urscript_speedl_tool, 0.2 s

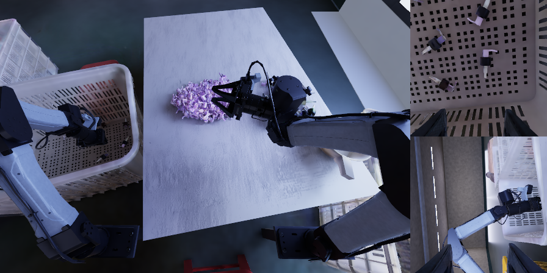R 34 372 334, -94 1 35, 0 100 -2, 45. L -498 700 335, -9 98 19, 98 6 16, 46. Camera 572, 0 89 46, 100 0 0

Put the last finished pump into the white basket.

speedl(in_tool([0.000, 0.000, 0.000, 0.00, 0.00, 0.00]), a=5) # right
rq_move(136) # right
speedl(in_tool([0.069, -0.024, -0.244, 0.08, 0.22, -0.03]), a=5) # left
rq_move(136) # left
